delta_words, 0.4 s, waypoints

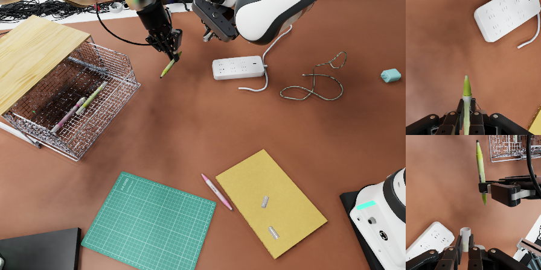R 6 496 660, -37 87 33, -71 -49 50, 13. L -107 570 650, 33 92 -21, 84 -39 -37, 12. Camera 716, -2 85 53, 100 3 0

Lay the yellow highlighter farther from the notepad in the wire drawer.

R left 39 up 25 away 79 tipaway 4 ccw 2 tipleft 8 close 13 L left 1 up 85 away 1 tipnear 7 cw 7 tipright 18 close 12
